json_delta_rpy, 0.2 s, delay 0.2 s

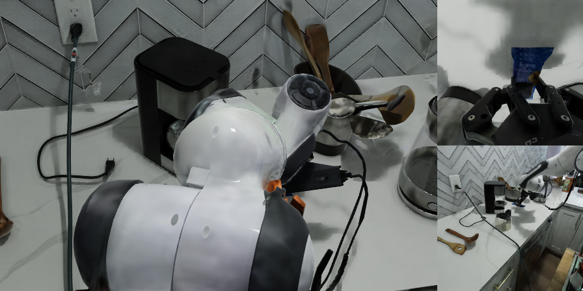R 645 -253 55, 40 2 -92, -6 100 0, 42. Camera -152 -35 879, 73 -10 -68, -12 -99 1

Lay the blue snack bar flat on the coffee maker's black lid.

{"arm": {"position": {"x": 3.3, "y": 4.1, "z": 47.2}, "grip": 0.02}}
